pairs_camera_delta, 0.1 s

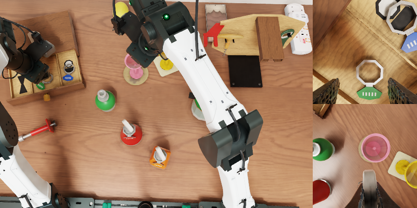R -45 -139 734, -32 8 95, 61 -75 26, 11. L -381 -107 890, 10 11 99, 83 55 -14, 54. Camera 869, 0 -32 -95

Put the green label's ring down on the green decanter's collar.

R: position x=+0 y=+0 z=+0 rotation rx=+0.1 ry=+0.0 rz=+0.1 grip=-11 | L: position x=+3 y=+14 z=+27 rotation rx=-3.0 ry=+1.3 rz=+1.1 grip=+1
